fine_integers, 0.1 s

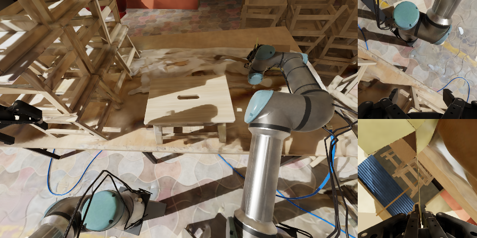R 1047 -245 164, 100 -8 1, 6 64 -76, 6. L 149 504 419, 3 3 -100, -64 77 0, 88. Camera 71 4 750, 50 20 -84, 22 -97 -10
104743,-24478,16414,-6185,14825,-7388,637,14886,50409,41945,-10618,29129,256,8758

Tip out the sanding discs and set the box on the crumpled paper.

104769,-24542,16440,-6188,14825,-7390,702,14900,50404,41960,-10623,29127,255,8760
